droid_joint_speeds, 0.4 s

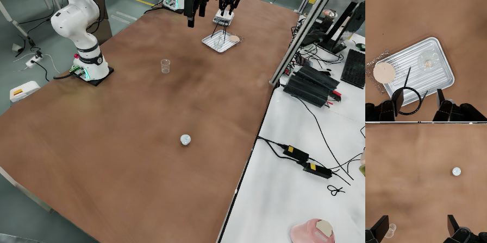R joints 4 2 1 -87 -1 94 5, 588 -476 497, 10 -1 -99, 1 -100 1, 88. L joints -12 16 -23 -108 7 121 4, 516 201 235, -2 0 -100, -66 -75 1, 55. Camera 858 -1137 869, -22 53 -82, 88 47 7

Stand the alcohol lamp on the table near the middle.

[0.00, 0.00, 0.00, 0.00, 0.00, 0.00, 0.00, 0.01, -0.06, 0.22, 0.03, -0.06, 0.12, 0.26, -0.05, 0.37]
